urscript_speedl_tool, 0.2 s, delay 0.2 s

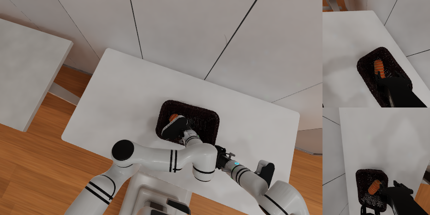R 230 739 -27, -17 93 32, -25 28 -93, 43. L 104 740 97, -3 90 43, 76 -26 60, 61. Camera 889, 0 97 24, 100 0 0

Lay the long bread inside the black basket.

halt
